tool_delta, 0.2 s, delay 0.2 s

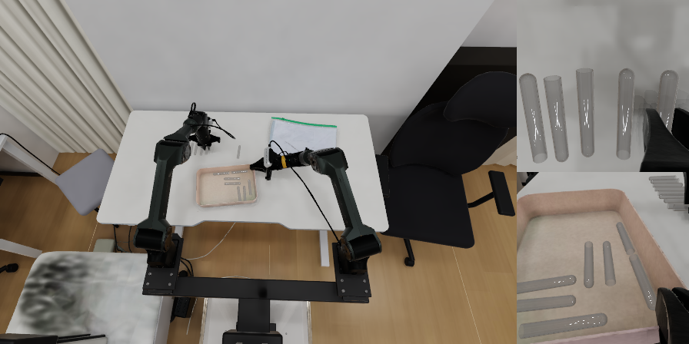R -35 1052 580, -94 35 2, 3 1 100, 4. L -257 1084 706, -2 100 2, 100 2 -6, 12. Camera 1106, -1 88 47, 100 1 0

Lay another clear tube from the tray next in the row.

R492498501500497501499 L494501508499499499488
